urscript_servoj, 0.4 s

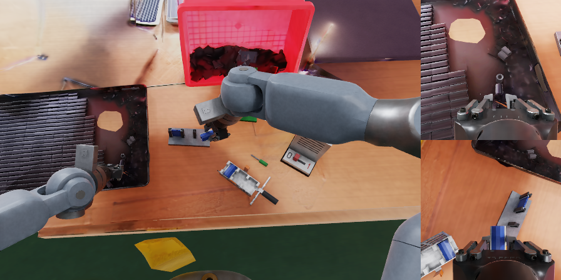R joints 47 65 -92 86 41 -23 -45, 540 -21 121, 13 24 -96, 92 33 21, 26. L joints -35 -23 95 -114 -117 18 -39, 486 268 34, 49 -6 -87, -13 -99 0, 24. Camera 155 0 901, 43 -3 -90, -5 -100 1
servoj([0.8149, 1.1330, -1.6047, 1.5045, 0.7170, -0.4022, -0.7901]) # right
rq_move(190) # right
servoj([-0.6100, -0.4090, 1.6549, -1.9889, -2.0358, 0.3102, -0.6846]) # left
rq_move(197) # left

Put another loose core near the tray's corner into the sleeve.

rq_move(255) # right
servoj([-0.5887, -0.4366, 1.6572, -1.9568, -2.0294, 0.2913, -0.6689]) # left
rq_move(196) # left
